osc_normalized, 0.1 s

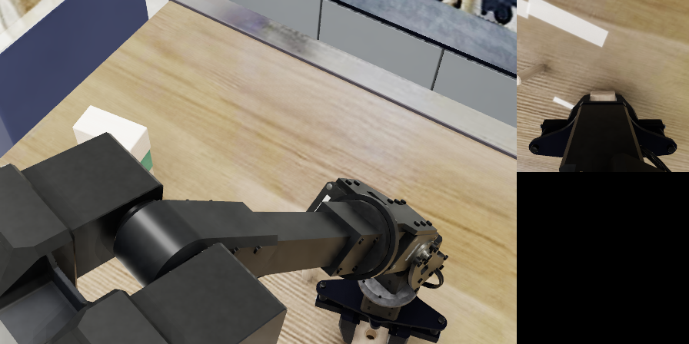R 259 -79 17, 1 0 -100, 22 -98 0, 27. Camera 5 -121 584, 50 30 -81, 52 -86 0

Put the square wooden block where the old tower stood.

[0.009, -0.003, 0.053, 0.001, 0.009, 0.014, 0.39]
